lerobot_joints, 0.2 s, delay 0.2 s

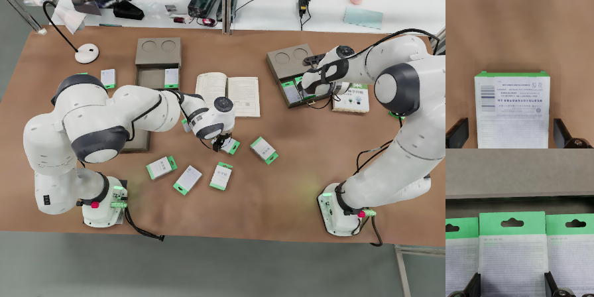R joints 12 22 -2 -134 12 169 -18, 567 -425 42, 23 7 -97, 31 -95 1, 67. L joints -73 31 8 -118 -7 148 -120, 259 -2 17, 0 1 -100, 88 -48 0, 88. Camera -168 -12 1073, 35 1 -94, 3 -100 0
{"right_j1.pos": 12.2, "right_j2.pos": 21.9, "right_j3.pos": -1.6, "right_j4.pos": -133.9, "right_j5.pos": 12.3, "right_j6.pos": 168.9, "right_j7.pos": -18.5, "right_grip.pos": 76, "left_j1.pos": -72.5, "left_j2.pos": 31.0, "left_j3.pos": 7.9, "left_j4.pos": -118.0, "left_j5.pos": -7.4, "left_j6.pos": 147.6, "left_j7.pos": -120.1, "left_grip.pos": 100}

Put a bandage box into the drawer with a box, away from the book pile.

{"right_j1.pos": 11.1, "right_j2.pos": 22.7, "right_j3.pos": -0.4, "right_j4.pos": -133.8, "right_j5.pos": 13.3, "right_j6.pos": 170.0, "right_j7.pos": -19.4, "right_grip.pos": 90, "left_j1.pos": -72.5, "left_j2.pos": 31.2, "left_j3.pos": 7.9, "left_j4.pos": -117.7, "left_j5.pos": -7.4, "left_j6.pos": 147.5, "left_j7.pos": -120.2, "left_grip.pos": 76}
